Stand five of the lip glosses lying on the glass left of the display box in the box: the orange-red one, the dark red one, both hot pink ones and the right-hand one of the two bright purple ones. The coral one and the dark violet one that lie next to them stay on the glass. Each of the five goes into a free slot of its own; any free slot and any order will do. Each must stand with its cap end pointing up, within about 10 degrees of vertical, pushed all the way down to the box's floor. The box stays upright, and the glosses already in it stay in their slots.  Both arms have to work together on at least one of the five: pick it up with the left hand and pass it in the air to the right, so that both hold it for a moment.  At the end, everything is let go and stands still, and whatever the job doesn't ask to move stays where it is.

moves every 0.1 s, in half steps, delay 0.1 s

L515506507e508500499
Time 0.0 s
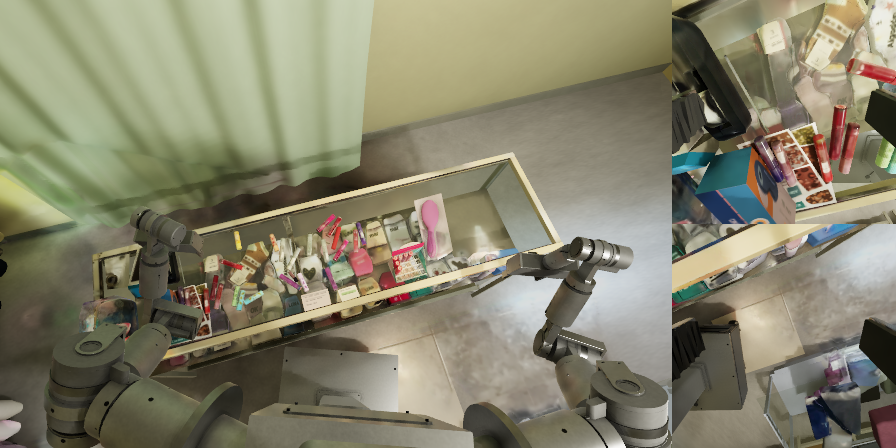C568 R653791322500600503600500491096e656775268 L384791341500600504600500493096e379777288

L558522524502506498500e530502502
L613540542502512496500e558504502
L662554551504514496500e584502502
L704560550508518495500e604498497
L735560539510524495500e618492494
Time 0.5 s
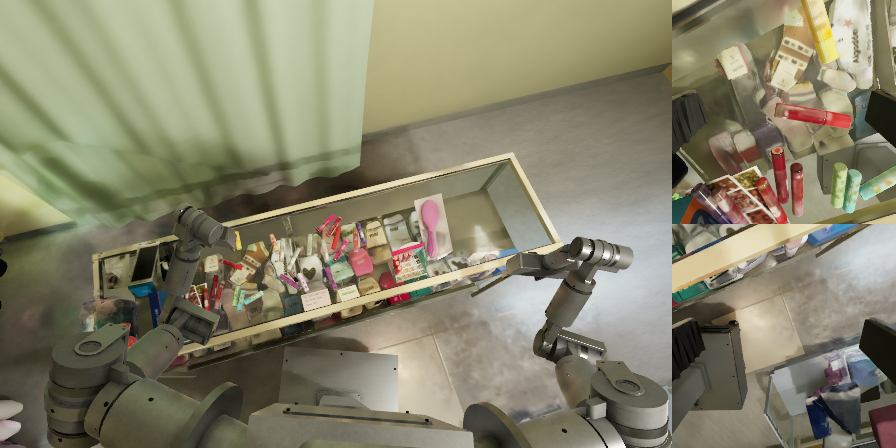C568 R653791322500600503600500491096e656775268 L420803352504600508598498482096e395776288

L756552524514526495500e624484489
L761538505518528495500e623478483
L752524488522528494500e617472478
L727510478522526494500e602470475
L691498472520524495500e587470478
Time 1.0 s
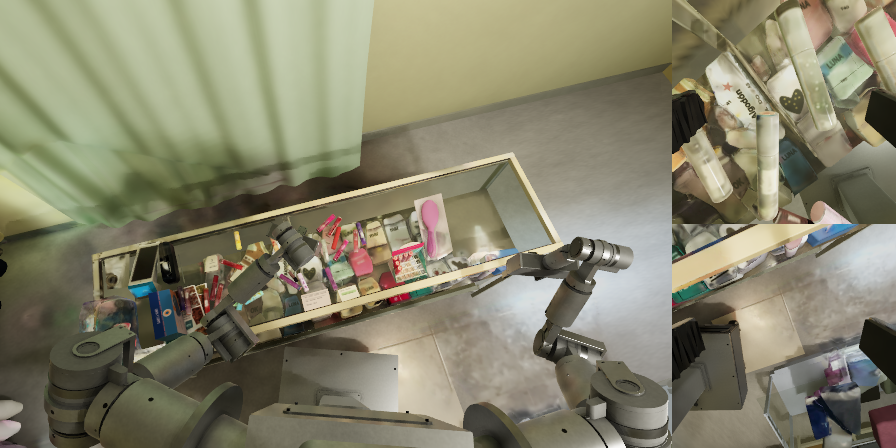C568 R653791322500600503600500491096e656775268 L488813354513596524590498457096e424771284

L642492474516518495500e563476481
L581494480508510497500e537484487
L527496492e514494495
L504498500
hold
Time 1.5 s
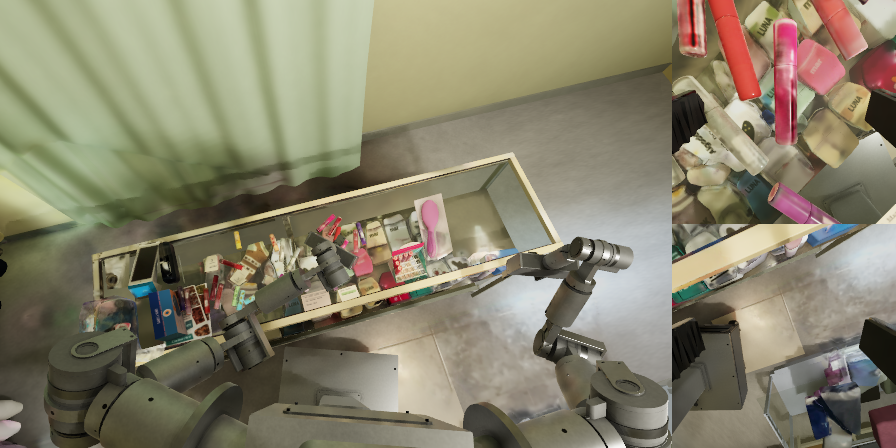C568 R653791322500600503600500491096e655775268 L508811350518594529586500449096e435767280

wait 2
R484502505498496504500e494500504
R445504516497486512500e479496518
R394504528494474525500e460492533
R346498533490462535500e441486548
R314484529487454539500e428478557
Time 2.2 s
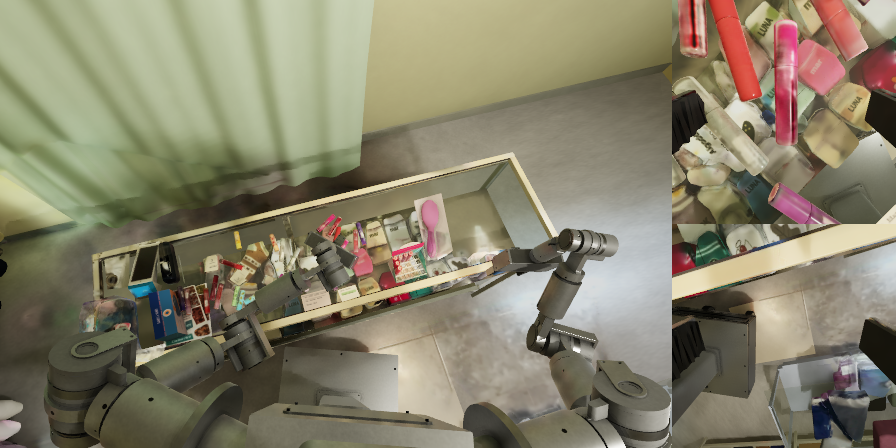C568 R631791327482598496598518511096e648773275 L508811350518594529586500450096e435767281

R297468519485450543500e420468564
R296448507485448545500e418462564
R305432490483450541500e418454562
R324424479483454537500e422450556
R352424473484460531500e431450547
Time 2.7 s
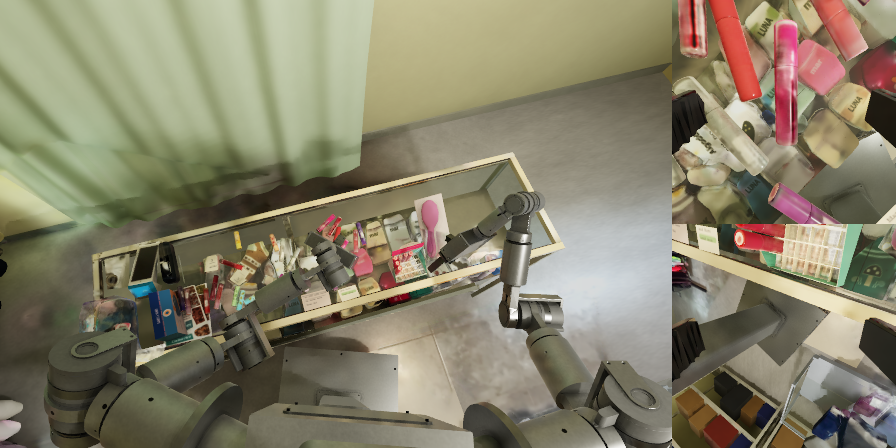C568 R577776326453581465567558546096e628763290 L508811350518594529586500450096e435767281

R386432472486468523500e443454538
R420446478489476517500e456464527
R455468487493486511500e475478516
R484488495e490492505
hold
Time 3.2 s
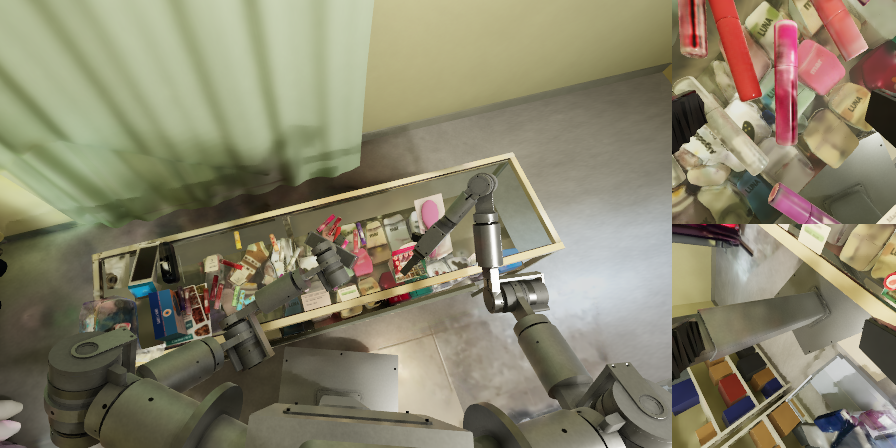C568 R558765321451570449549571551096e617755297 L508811350518594529586500450096e435767281

hold
hold
hold
L500502498500500500460
L500504496500500500460
L498506496500500500460
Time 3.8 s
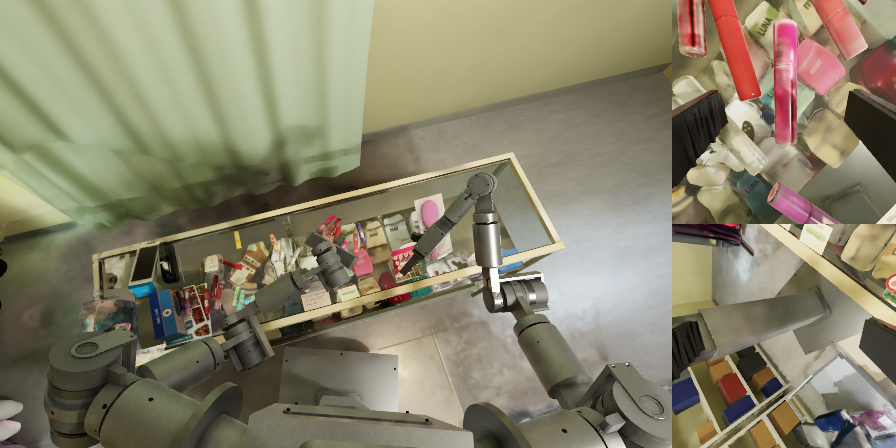C568 R558765321451570449548571551096e617755297 L508812350518594529586500450066e435767281

L498506498500500500463e481502515
L498506498500498500483e479500522
L496504498502498502495
L500504496
L500506496
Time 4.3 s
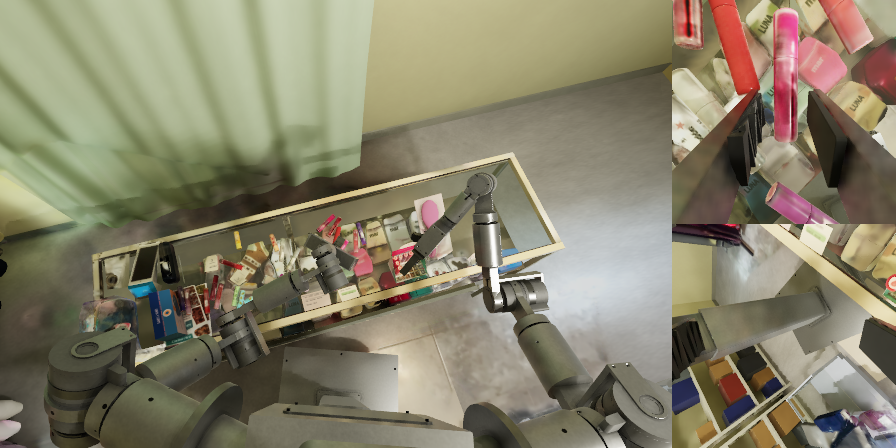C568 R558765321451570449548571551096e617755297 L508813349517594530587500450025e432768283

L498508498e483500513
L498512500e481500517
L498514502
L500514500
L500512500
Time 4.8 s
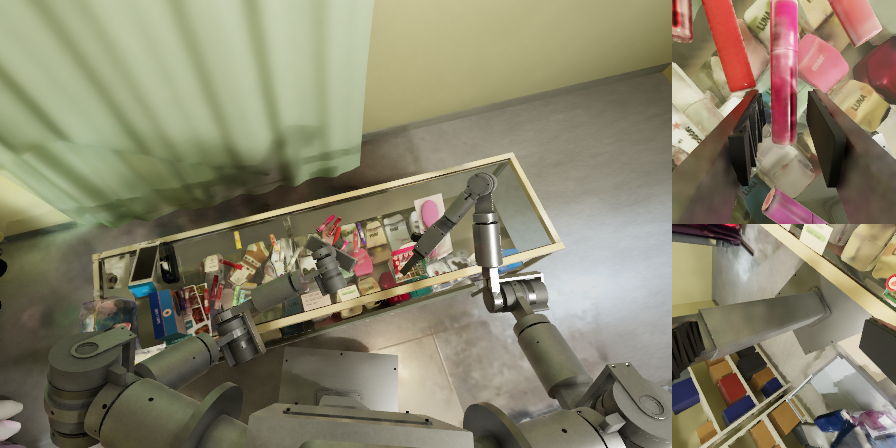C568 R558765321451570449548571551096e617755297 L508816349517594530587500450025e430768284

L498512500
L498508498500500500486e487500511
L500504498500500500486e489498513
L498500502500500500495
hold
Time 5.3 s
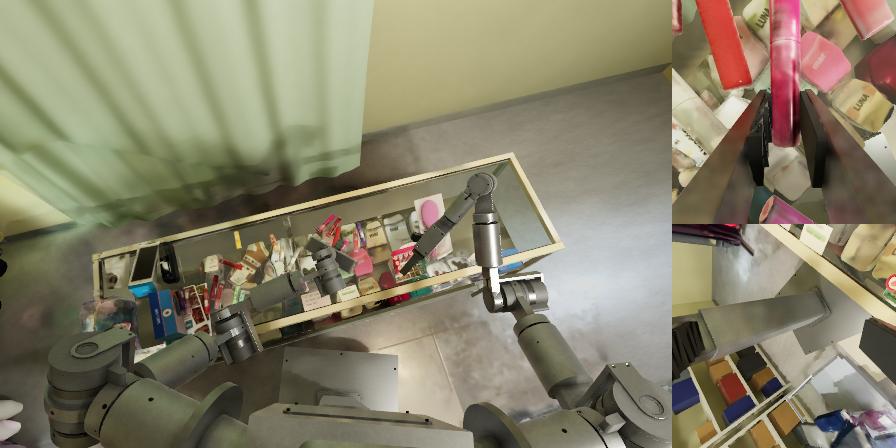C568 R558765321451570449548571551096e617755297 L508818349517594530587500450015e429768286

hold
L500480500500500500506
L500460500
L528454478511504491500
L555452454523510482500
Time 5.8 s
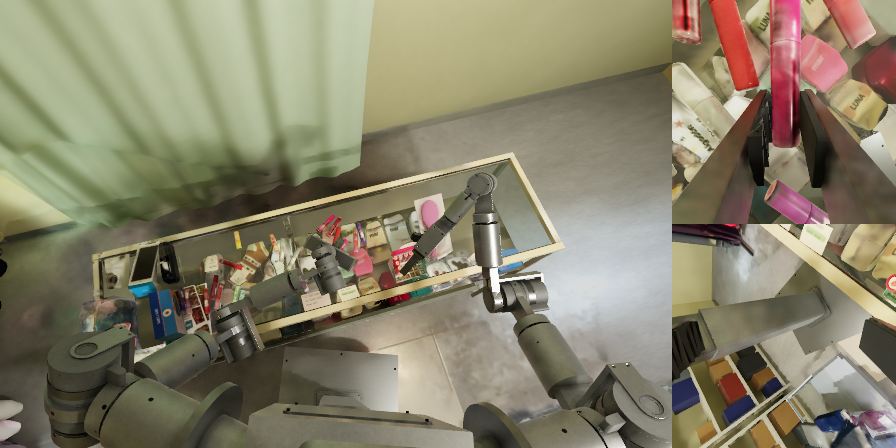C568 R558765321451570449548571551096e617755297 L509812348519593532587500450015e429768285

L558454444525510480500
L558454446525510480500e482522469
L560454444525510480500e482518477
L558454446527510482500
L556456444525510482500
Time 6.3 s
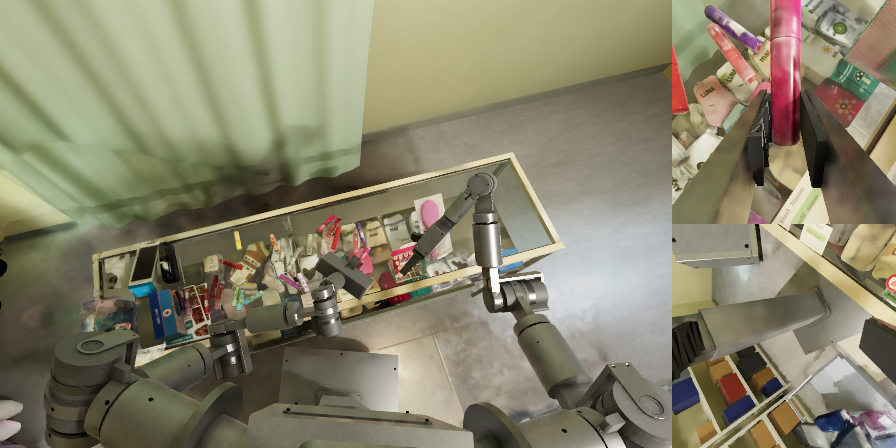C568 R558765321451570449548571551096e617755297 L527796332541575553581498441015e426774275

L556454444525510480500
L558454444525510480500
L558454444525510482500
L558452444525510482500e501502492
L558454446525510480500e502500498
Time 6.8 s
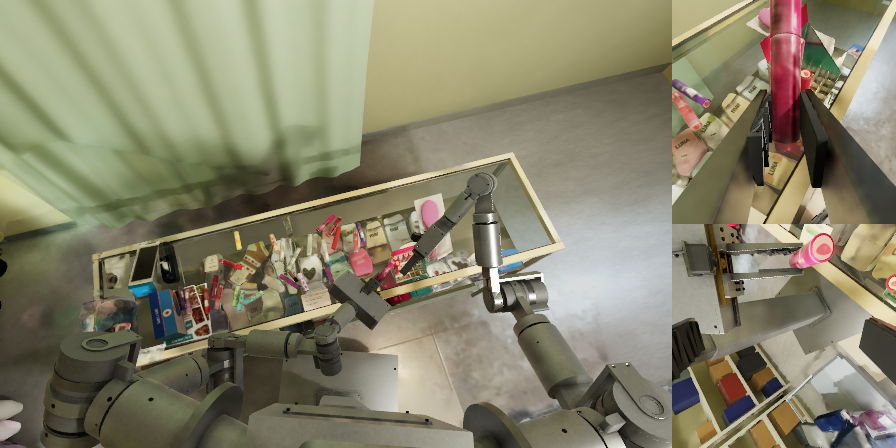C568 R558765321451570449548571551096e617755297 L544782317559550563574498433015e425777268

L532476472515506489500
L506498494
L500500500
hold
R500500500500500500460 L504492504
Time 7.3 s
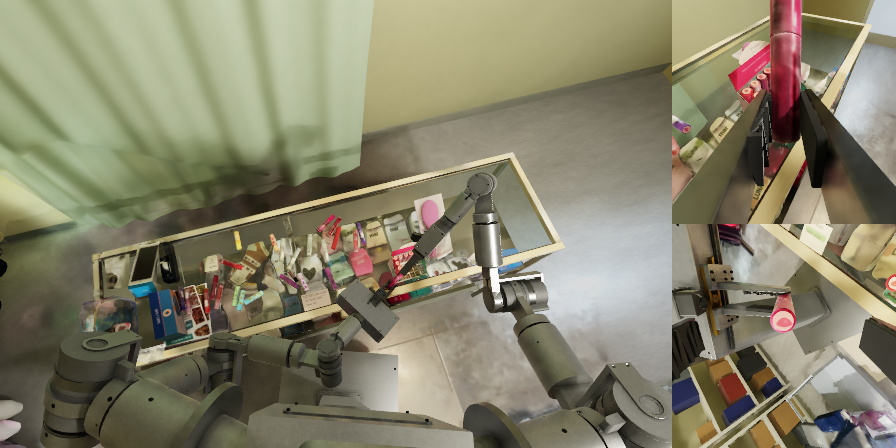C568 R558765321451570449548571551096e617755297 L548779313563543565572499431015e426776268

R500500500500500500460 L509484509498500502500
R500500500500500500464 L509482511
R500500500500500500475 L507486508
R500500500500500500492 L507488508
L509488507e510486525
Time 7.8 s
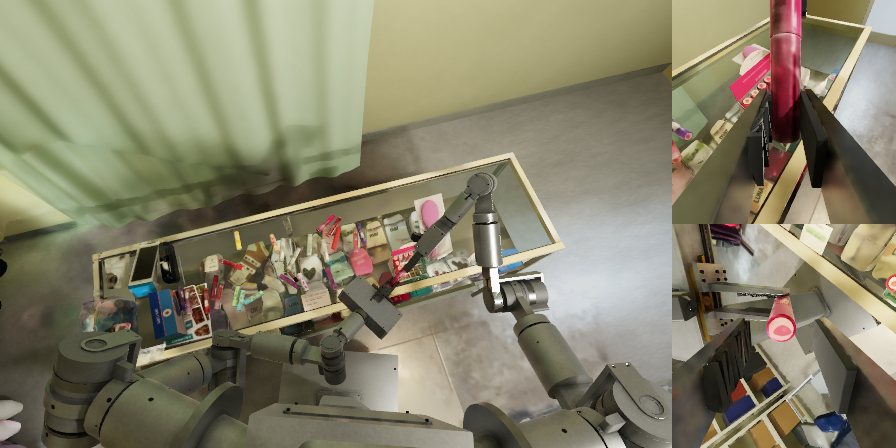C568 R558765321451570449548571551037e617755297 L550775315562544565572499431015e429774270

L509488507e508486529
L505492508
R500500500500500500465e510500503 L502498502
R500500500500500500465e510500503 L500500500
R502502500500502498486
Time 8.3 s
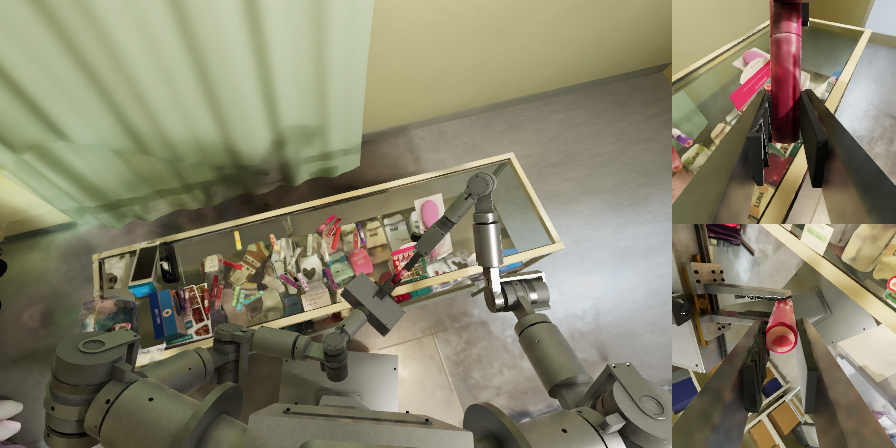C568 R558765321451570449548571551016e617755298 L551774316562544565572500431015e430773273

R500500500500500500486
R500500500500500500486
hold
hold
hold
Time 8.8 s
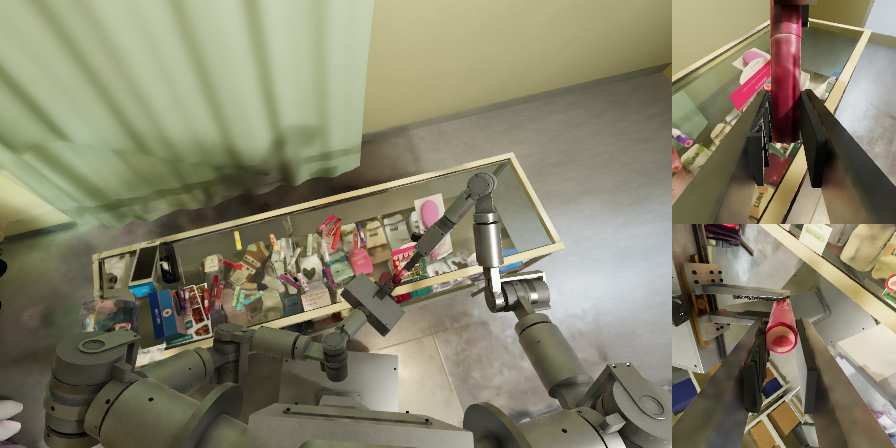C568 R558765321451570449549571551016e618755298 L551774316562544565572500431015e430773273

hold
L500500500500500500517
L500500500500500500517
L500500500500500500505
hold
